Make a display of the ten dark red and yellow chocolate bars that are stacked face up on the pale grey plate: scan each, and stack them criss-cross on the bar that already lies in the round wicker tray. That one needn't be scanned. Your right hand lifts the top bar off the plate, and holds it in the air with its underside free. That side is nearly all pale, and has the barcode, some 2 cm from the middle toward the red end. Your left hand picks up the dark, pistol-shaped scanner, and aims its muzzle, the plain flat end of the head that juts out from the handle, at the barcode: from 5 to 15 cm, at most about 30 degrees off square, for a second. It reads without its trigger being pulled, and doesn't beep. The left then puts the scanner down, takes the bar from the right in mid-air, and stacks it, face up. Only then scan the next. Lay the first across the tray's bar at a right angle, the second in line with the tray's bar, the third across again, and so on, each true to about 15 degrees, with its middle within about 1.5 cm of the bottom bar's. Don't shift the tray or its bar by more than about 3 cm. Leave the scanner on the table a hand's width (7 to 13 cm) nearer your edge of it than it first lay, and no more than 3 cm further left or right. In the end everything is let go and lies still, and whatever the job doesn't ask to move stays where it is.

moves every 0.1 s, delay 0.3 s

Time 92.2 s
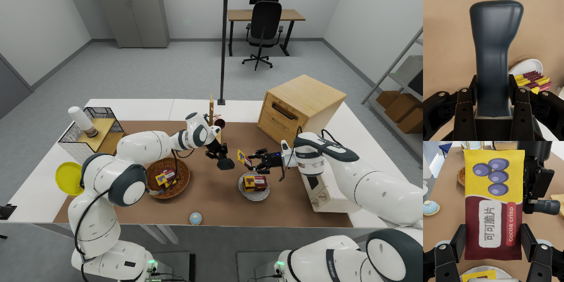C550 R542696372409540512514501599066e605610259 L513721396548587486588453509042e421622312

L493514499503500512490
L489522498505499518490
L487527497506499523490
L487530497507498525490
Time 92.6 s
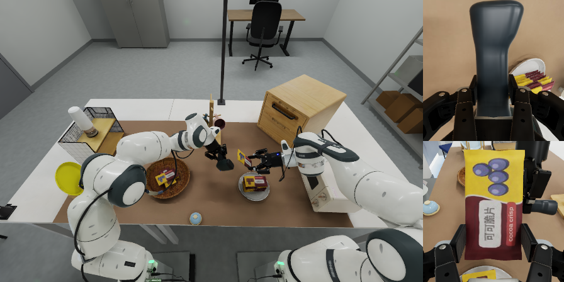C550 R542696372409540512514501599066e605610259 L511723395545588486589455508042e421621312

L486531498508498526490
L486533499508498526490
L488534500507499524490
L490535501506499521490
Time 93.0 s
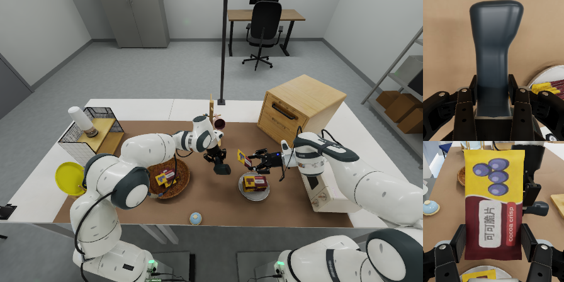C550 R542696372409540512514501599066e605610259 L506730393523597491597477506042e425622311

L495536504504499515490
L499537506503498510490
L502528507503499506524
L504519509503499503524
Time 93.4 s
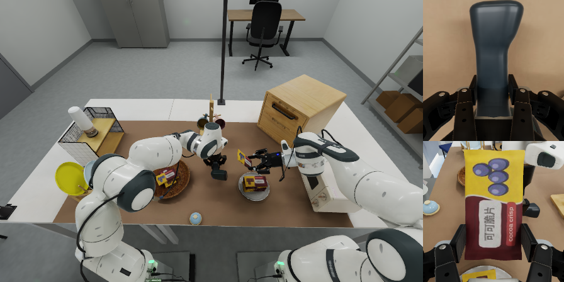C550 R542696372409540512514501599066e605610259 L501739391503600497600497505042e429623311

L507510510503499501524
L509506511504499501517
L510506510504499501505
L510506509504500501500
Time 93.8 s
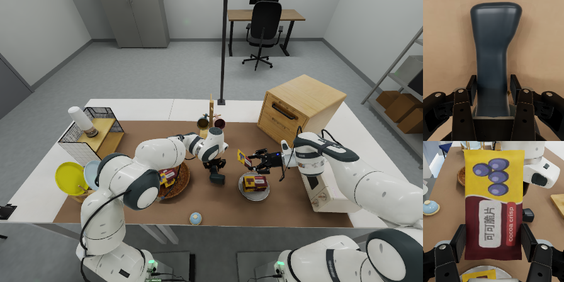C550 R542696372409540512514501599066e605610259 L499745390498600496600502505061e431625312

L509507508
L507507506
L504506505
L501503503
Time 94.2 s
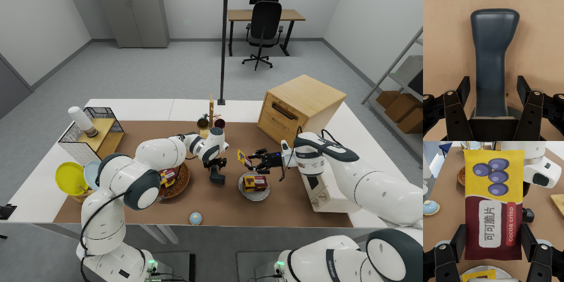C550 R542696372409540512514501599066e605610259 L500744391498600499600502506066e431625313

hold
hold
R500501500500499497490 L499490499500500500522
R499502499500499495490 L499482499500500500522
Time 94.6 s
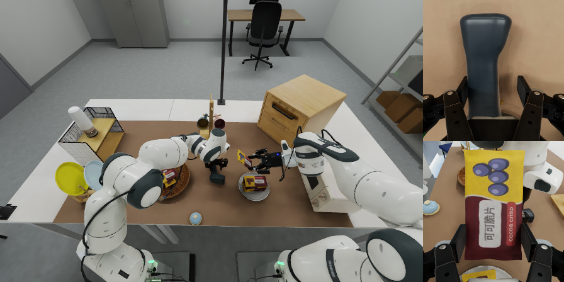C550 R542696372409540512514501599066e605610259 L502747393498600499600502506066e432627314

R498503500500498491490 L498468497499501500521
R498503500500497488490 L495456494499502500508
R498502501500497488490 L493452491498502500500
R497502501500497485490 L487449485498508500500
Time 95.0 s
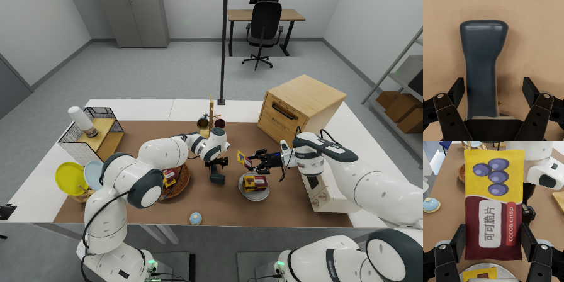C550 R542697371411544511513501599066e605610259 L503744395499600501600501506088e432626313

R497504501500497483490 L482449480498514499500
R497503501500498486490 L483461479497514499500
R497503501500497485490 L476463474497518498500
R498505501500497484490 L471465470497523497500
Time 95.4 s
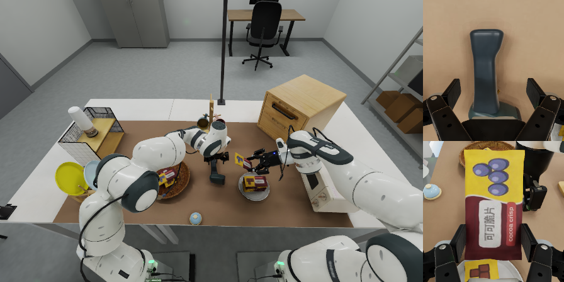C550 R542699370419558507509500600066e604610258 L502731396498600504600502502087e430623309

R499504501500498487490 L474474471497519497500
R497504501500497486490 L471471469498521497500
R498506501499497484490 L470469467498523498500
R498504502499497487490 L475475470498519498500
